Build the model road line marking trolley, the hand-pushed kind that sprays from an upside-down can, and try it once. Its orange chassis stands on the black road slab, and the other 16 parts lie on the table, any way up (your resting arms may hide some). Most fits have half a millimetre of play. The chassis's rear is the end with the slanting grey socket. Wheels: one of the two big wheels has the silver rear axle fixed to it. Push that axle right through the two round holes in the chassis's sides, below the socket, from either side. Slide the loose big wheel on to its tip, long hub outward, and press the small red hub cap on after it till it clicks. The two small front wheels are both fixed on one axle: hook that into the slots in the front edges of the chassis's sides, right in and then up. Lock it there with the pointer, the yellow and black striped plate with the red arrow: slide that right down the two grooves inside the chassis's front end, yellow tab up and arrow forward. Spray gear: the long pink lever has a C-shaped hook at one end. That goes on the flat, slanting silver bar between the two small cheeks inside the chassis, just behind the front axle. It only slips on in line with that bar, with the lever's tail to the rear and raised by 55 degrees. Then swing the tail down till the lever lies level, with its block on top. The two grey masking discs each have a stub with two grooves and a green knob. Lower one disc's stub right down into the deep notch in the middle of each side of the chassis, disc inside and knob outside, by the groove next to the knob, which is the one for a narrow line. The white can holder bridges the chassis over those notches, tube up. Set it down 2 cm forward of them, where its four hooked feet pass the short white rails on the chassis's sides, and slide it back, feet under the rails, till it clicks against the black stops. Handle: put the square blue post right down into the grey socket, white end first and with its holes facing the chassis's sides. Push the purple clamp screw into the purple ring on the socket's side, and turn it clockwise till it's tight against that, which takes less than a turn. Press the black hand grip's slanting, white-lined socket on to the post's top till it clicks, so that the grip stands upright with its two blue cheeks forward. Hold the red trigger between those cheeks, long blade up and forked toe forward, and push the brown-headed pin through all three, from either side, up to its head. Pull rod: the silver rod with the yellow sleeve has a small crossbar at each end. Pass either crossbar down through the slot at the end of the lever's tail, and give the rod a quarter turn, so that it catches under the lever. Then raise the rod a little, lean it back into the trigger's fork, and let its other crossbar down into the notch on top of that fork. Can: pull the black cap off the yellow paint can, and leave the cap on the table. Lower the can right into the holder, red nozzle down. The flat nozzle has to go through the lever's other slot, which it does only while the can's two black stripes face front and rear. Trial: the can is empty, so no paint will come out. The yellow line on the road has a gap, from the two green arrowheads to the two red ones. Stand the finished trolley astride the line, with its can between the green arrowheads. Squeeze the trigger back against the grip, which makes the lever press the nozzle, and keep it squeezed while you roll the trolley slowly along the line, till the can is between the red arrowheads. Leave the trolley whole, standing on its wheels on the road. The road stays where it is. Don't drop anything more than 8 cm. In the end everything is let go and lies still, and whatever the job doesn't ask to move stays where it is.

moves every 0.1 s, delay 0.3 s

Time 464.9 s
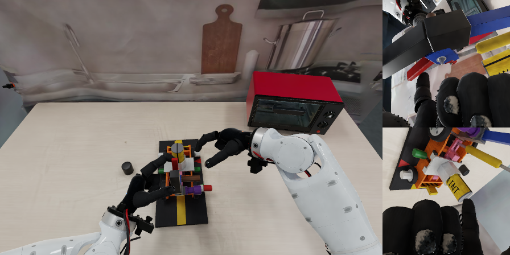C547 R508625334419540456531466411058e579613244 L487616314597474502498499600062e388589251

L501497501500500500487
L500498495
L499499489
L500501485
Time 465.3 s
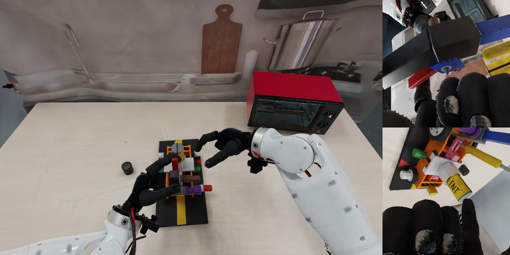C547 R508625334419540456531466411058e579613244 L490615314597475502498499600054e389590251

L500501486
L500501486
L499501486e497503488
L499501487e497503487
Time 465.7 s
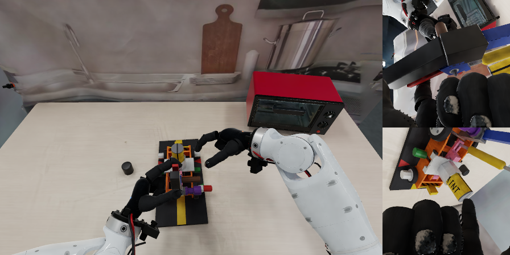C547 R508625334419540456531466411058e579613244 L490615310597475502498499600051e388590250

L499501491
L499500493
L498500497
L499500496
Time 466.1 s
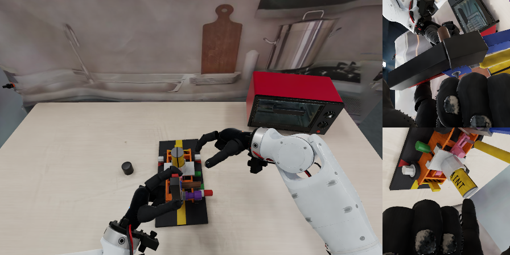C547 R508625334419540456531466411058e579613244 L490615304597475502498499600051e387591246

L499500494
L499501492
L499501493e499502491
L499501497e499502492
